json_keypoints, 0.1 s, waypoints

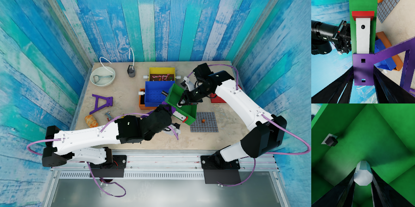R 257 -95 209, -1 58 -82, 33 -77 -55, 26. L 190 -12 276, 76 -44 -48, -26 47 -84, 40. Camera -108 22 852, 49 3 -87, 1 -100 -2
{"right": {"points": [258.7, -164.0, 307.0, 249.6, -77.0, 221.7, 264.8, -112.4, 196.5]}, "left": {"points": [98.8, 40.6, 333.7, 181.9, 1.8, 250.7, 197.4, -26.5, 300.9]}}

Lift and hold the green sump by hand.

{"right": {"points": [257.5, -163.3, 307.3, 252.1, -85.3, 215.8, 258.7, -100.5, 204.6]}, "left": {"points": [93.0, 34.4, 333.4, 176.2, -5.8, 251.8, 191.1, -32.6, 300.3]}}
